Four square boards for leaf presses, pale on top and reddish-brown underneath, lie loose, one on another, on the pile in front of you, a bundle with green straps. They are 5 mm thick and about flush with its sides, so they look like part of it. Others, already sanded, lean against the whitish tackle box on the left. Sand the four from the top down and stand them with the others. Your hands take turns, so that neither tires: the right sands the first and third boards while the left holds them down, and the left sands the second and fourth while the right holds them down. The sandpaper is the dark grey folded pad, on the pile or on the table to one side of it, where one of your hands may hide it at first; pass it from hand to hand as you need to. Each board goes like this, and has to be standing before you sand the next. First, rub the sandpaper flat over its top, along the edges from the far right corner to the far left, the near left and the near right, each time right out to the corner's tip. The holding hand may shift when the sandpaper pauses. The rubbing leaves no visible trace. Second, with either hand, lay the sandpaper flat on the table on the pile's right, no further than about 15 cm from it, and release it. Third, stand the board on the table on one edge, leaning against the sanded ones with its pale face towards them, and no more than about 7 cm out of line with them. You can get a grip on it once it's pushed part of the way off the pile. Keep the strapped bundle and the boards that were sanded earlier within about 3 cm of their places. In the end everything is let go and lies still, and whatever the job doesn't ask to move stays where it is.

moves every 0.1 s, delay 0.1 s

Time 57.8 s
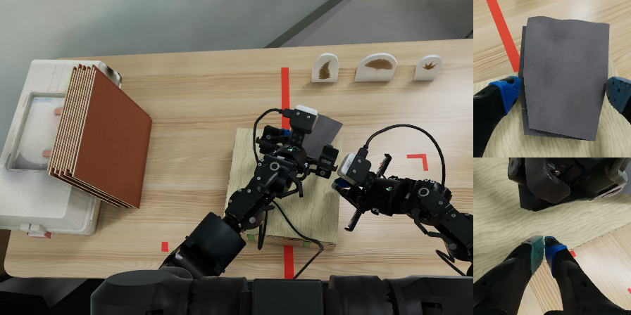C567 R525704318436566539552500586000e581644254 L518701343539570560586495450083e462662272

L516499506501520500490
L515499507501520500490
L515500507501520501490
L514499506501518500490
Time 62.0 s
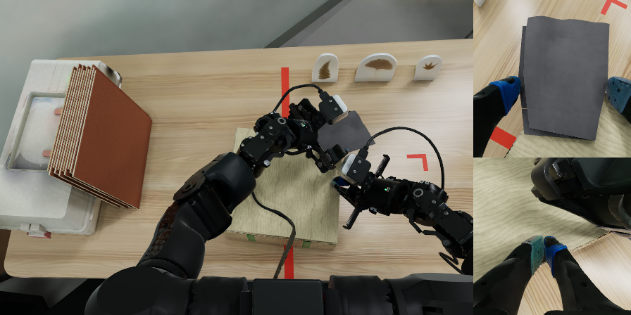C567 R525708321435564541553499585000e580645257 L532707346566570526542494410083e470647292

R503509493497499497500
R503509493497499497500
R503509493498499497500 L500501499
R503509493498499497500 L500502500
R503509493498499497500 L492502501
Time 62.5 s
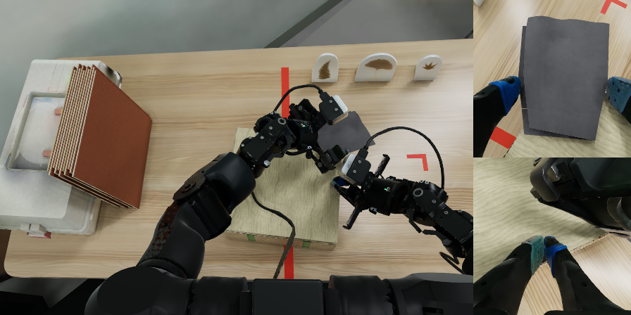C567 R525708321435564541553499585000e581645258 L532707346566570526542494409083e470647292

R503509493497499497500 L484502502
R503509493497499497500 L483492502502499495490
R503509493498500497500 L488484500504499490490
R503509493497500497500 L481486501503499492490
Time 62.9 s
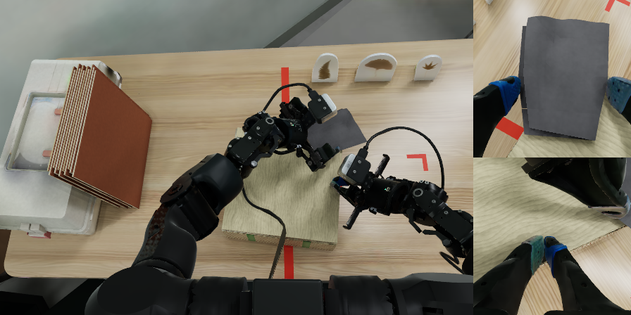C567 R525708321435564541553499585000e581645258 L526705347569566529542495409083e462649291

R502509493497499497500 L473492503502499496490
R502509493497499497500 L468497504
R503509493498499497500 L477508503499500501490e488494504
R503509493498499497500 L488515502498500503490e503493508
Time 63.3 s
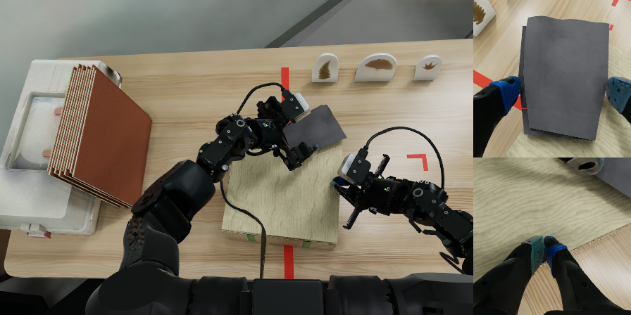C567 R525708321435564541553500585000e581645258 L516704348570564531544495410083e453650289

R502509493497499497500e502497503 L480513502499501504490
R503509493497499497500e502497504 L470504503
R503509493498499497500 L471503504
R502509493498499497500 L469503504
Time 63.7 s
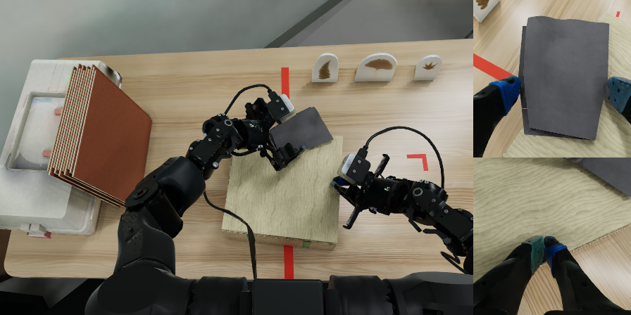C567 R525708321435564541553500585000e581644259 L508706349570565529543495410083e451648291

R503509493497499497500 L467502503
R503509493497499497500 L471503503
R503509493498500497500 L471503504
R503509493498500497500 L467503503499500501490
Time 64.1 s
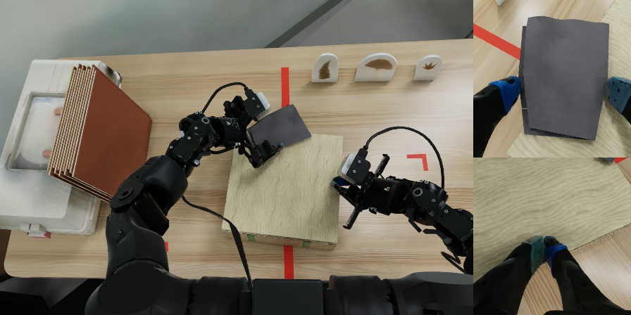C567 R525708321435564541553499585000e581644259 L498706350570565529543495410083e446646291

R503509493497499497500 L471503503
R503509493497499497500 L468503504500498502490
R503509493498500497500 L467502503
R503509493498500497500 L469504502500500504490
